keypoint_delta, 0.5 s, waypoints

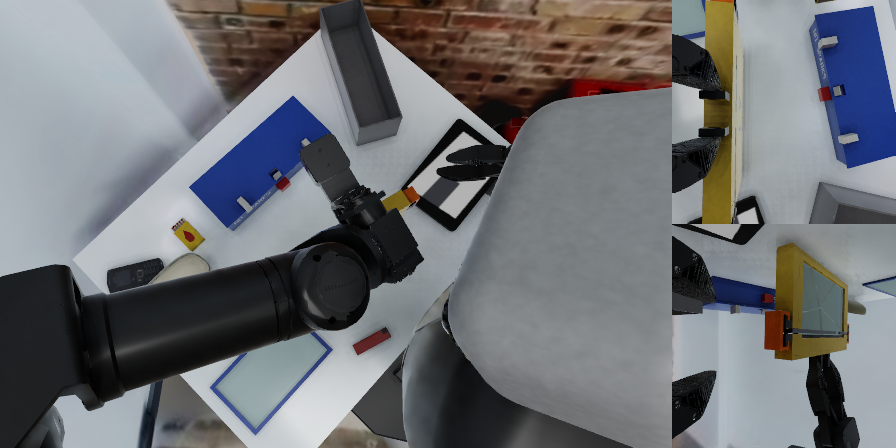R 195 723 250, -100 0 -3, 0 -100 0, 68. L 14 674 117, -13 97 21, 86 0 51, 44. Camera 854, 0 98 19, 100 0 0

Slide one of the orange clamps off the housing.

R500500500500496500500504500 L485496500483499481553499540
